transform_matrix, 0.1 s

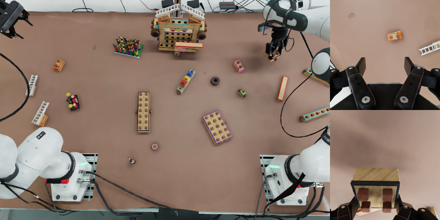R 611 -550 80, -47 -18 -86, 49 -87 -9, 64. L 582 707 308, 14 -8 -99, -85 50 -16, 70. Camera -49 58 1044, 33 1 -95, 1 -100 -1
right matrix: 0.735 0.490 -0.469 0.611 0.464 -0.868 -0.179 -0.550 -0.495 -0.086 -0.865 0.080; gripper: 0.064
left matrix: -0.511 -0.848 0.137 0.582 -0.859 0.505 -0.083 0.707 0.001 -0.160 -0.987 0.308; gripper: 0.070

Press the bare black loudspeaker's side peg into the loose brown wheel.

right matrix: 0.541 0.656 -0.526 0.588 0.745 -0.664 -0.062 -0.500 -0.389 -0.358 -0.849 0.107; gripper: 0.024
